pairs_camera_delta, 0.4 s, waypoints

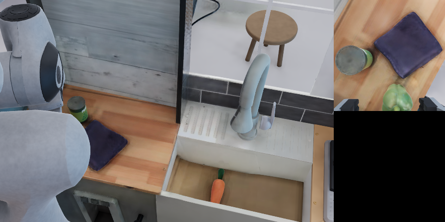R -250 9 931, 1 64 77, 27 74 -61, 66. Camera 949, 0 -64 -77

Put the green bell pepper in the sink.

position x=-19 y=+8 z=-12 rotation rx=-1.5 ry=+2.1 rz=+2.2 grip=+2
